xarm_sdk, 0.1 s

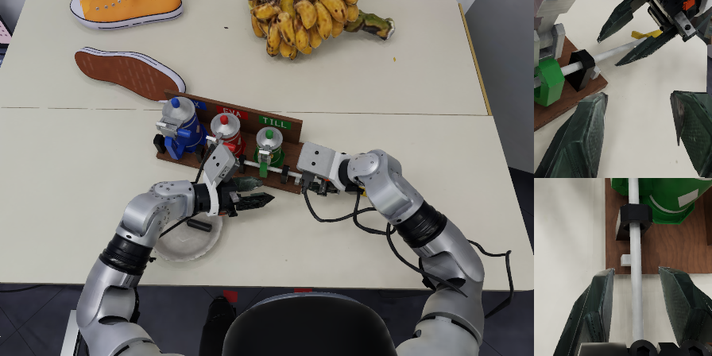R 344 -66 56, 31 54 -79, 93 -33 14, 33. L 303 23 96, 20 -92 -35, -82 -35 45, 44. Camera 79 30 678, 39 -2 -92, -5 -100 0
right.set_servo_cartesian([344.3, -65.7, 56.2, 169.9, -36.9, 76.8])
right.set_gripper_position(347)
left.set_servo_cartesian([303.3, 22.9, 96.3, 127.7, -55.1, -19.9])
left.set_gripper_position(454)

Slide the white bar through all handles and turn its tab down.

right.set_servo_cartesian([342.9, -66.8, 57.5, 170.0, -36.9, 76.6])
right.set_gripper_position(349)
left.set_servo_cartesian([303.2, 22.8, 96.3, 127.7, -55.1, -19.9])
left.set_gripper_position(450)
